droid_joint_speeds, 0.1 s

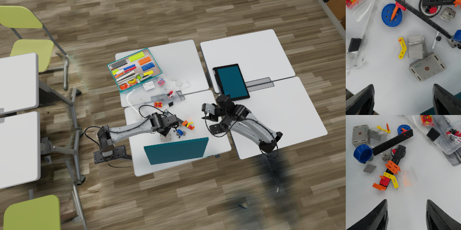R joints 37 24 31 -57 -23 -25, 91 -252 149, 24 66 -71, 94 -34 0, 46. L joints -83 109 99 -76 -10 -37, 73 31 152, 19 -4 -98, -71 -69 -11, 69. Camera -166 31 1160, 28 -9 -96, -23 -97 2

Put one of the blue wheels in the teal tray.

[0.00, 0.01, 0.01, -0.01, 0.00, 0.00, 0.54, -0.19, 0.83, 0.99, -0.14, 0.16, 0.14, 0.30]
